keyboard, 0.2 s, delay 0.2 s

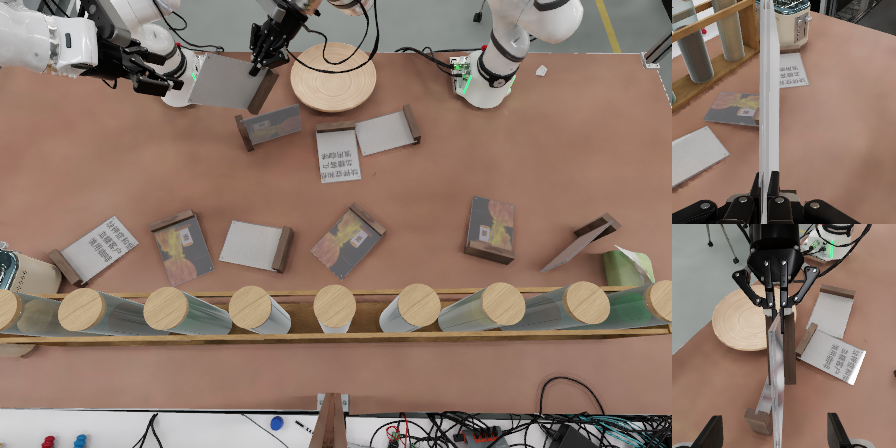R -338 590 552, 55 73 41, 58 2 -82, 75. L -200 691 656, -63 63 -46, -59 0 81, 7. Camera 1046, 0 94 35, 100 0 0

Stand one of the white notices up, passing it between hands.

L> f1 x7
